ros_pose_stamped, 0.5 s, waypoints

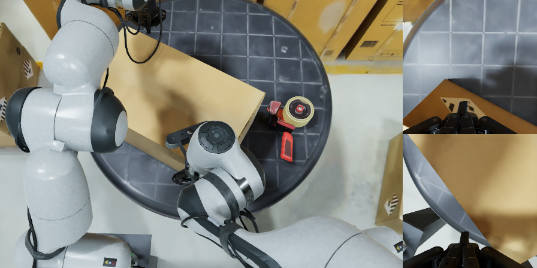R 219 48 209, 3 13 -99, 42 -90 -10, 0. L 706 213 205, 1 0 -100, 1 -100 0, 0. Camera -15 32 1179, 35 0 -94, 3 -100 1
right_pose: {position: {x: 0.2192, y: 0.0481, z: 0.2092}, orientation: {x: -0.974, y: -0.215, z: -0.027, w: 0.059}}
right_gripper: {position: 0.0000}
left_pose: {position: {x: 0.7057, y: 0.2126, z: 0.2045}, orientation: {x: -1.000, y: -0.003, z: -0.005, w: 0.001}}
left_gripper: {position: 0.0000}

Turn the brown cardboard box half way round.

right_pose: {position: {x: 0.2366, y: 0.0391, z: 0.2074}, orientation: {x: -0.974, y: -0.220, z: -0.022, w: 0.052}}
left_pose: {position: {x: 0.6773, y: 0.2225, z: 0.2051}, orientation: {x: -1.000, y: -0.002, z: -0.009, w: 0.001}}
left_gripper: {position: 0.0002}
